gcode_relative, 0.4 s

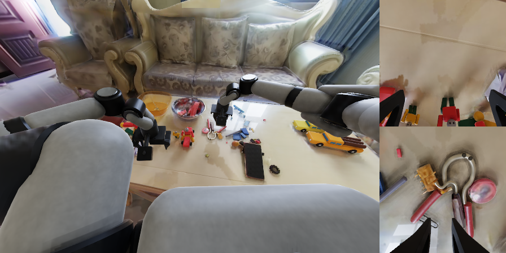R 530 -107 90, 1 -1 -100, 23 97 -1, 21. L 349 197 130, -1 4 -100, -2 100 4, 89. Base. Camera 65 61 538, 70 -2 -72, -2 -100 0

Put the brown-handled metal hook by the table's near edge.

T1 G91 G1 X27.5 Y22.1 Z-27.7 A0.5 B0.0 C12.1 S21.3
